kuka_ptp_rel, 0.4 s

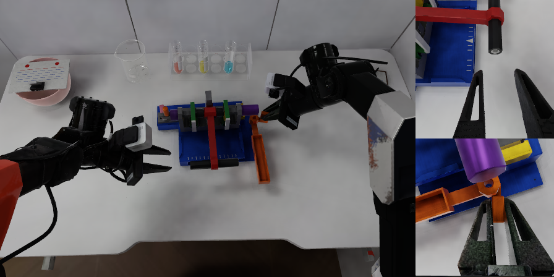R joints 11 134 -113 46 38 -58, 454 -135 71, 16 62 -77, 97 -23 1, 10. L joints -16 106 -60 9 -55 51, 308 104 125, 7 -87 -48, -100 -8 0, 28. Camera 68 17 696, 46 -1 -89, -1 -100 0

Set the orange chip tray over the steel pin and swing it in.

R: PTP_REL {A1 -0.33, A2 0.52, A3 2.04, A4 -2.20, A5 1.29, A6 -0.45}
R: GRIP(0.0)
L: GRIP(26.8)
